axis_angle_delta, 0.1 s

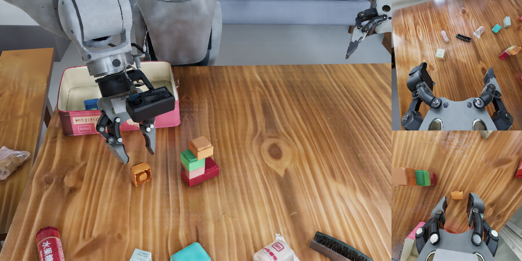R 482 -73 59, 45 23 -86, 46 -89 0, 48. L 457 343 215, 78 -22 -59, -29 -96 -2, 121. Camera 992 -11 524, -78 6 -63, 6 100 1

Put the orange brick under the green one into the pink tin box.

right position: 0.4 0.3 -0.2; rotation: -0.34 0.56 0.76 1.2; gripper: 4.8
